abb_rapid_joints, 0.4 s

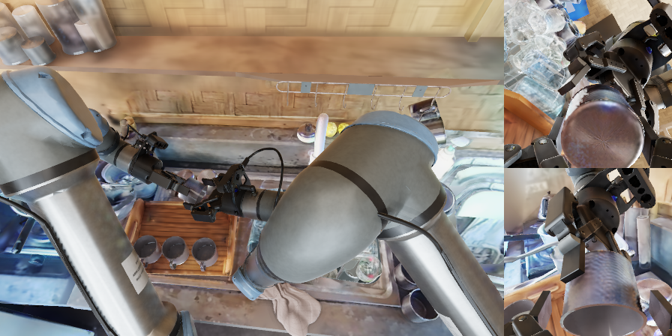R joints -37 -143 -112 57 111 2, 460 237 175, 26 92 -29, 94 -31 -16, 87. L joints -58 -130 -96 -120 53 111, 463 244 178, -33 -92 -20, -53 1 85, 66. Camera 70 1 870, 57 10 -82, 11 -99 -5
T_ROB_R: MoveAbsJ [-37.4,-143.0,-112.5,57.2,110.9,2.3], vmax, fine, tool0;
T_ROB_R: g_MoveTo 87.1;
T_ROB_L: MoveAbsJ [-58.1,-129.6,-96.2,-119.7,52.8,110.6], vmax, fine, tool0;
T_ROB_L: g_MoveTo 65.7;

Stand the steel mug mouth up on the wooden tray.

T_ROB_R: MoveAbsJ [-37.5,-143.0,-112.5,57.2,111.0,2.3], vmax, fine, tool0;
T_ROB_R: g_MoveTo 36.1;
T_ROB_L: MoveAbsJ [-58.1,-129.6,-96.2,-119.8,52.9,110.6], vmax, fine, tool0;
T_ROB_L: g_MoveTo 36.2;
